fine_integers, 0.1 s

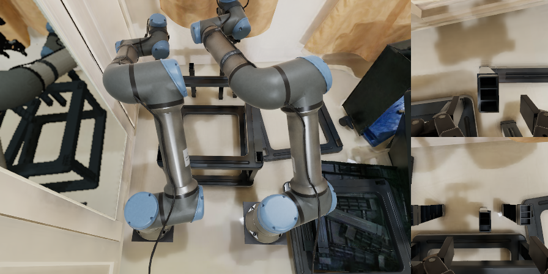R 809 -62 413, 21 0 -98, 0 -100 0, 82. L 774 284 280, 1 17 -98, 99 -12 -1, 68. Camera -145 -7 1245, 47 3 -88, 2 -100 -2
80894,-6224,41291,-31202,25,-3358,8179,77420,28376,27984,-22522,-20024,-1877,6762

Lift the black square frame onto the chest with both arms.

80899,-6222,41298,-31204,26,-3352,8203,77593,28440,30034,-22530,-20034,-1917,8760
